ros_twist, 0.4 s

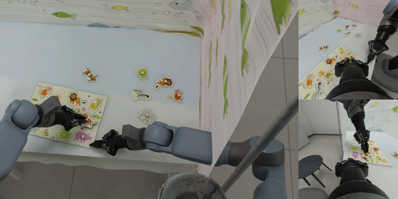R 367 313 13, 0 84 -55, 100 0 0, 0. L 459 347 32, 30 -51 -81, -87 -50 0, 12. Camera -64 61 1425, 41 3 -91, 8 -100 0

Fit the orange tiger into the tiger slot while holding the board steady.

right_twist: {linear: {x: 0.000, y: 0.000, z: 0.000}, angular: {x: 0.00, y: 0.00, z: 0.00}}
right_gripper: {position: 0.000}
left_twist: {linear: {x: 0.004, y: 0.001, z: -0.021}, angular: {x: 0.00, y: 0.00, z: 0.00}}
left_gripper: {position: 0.000}
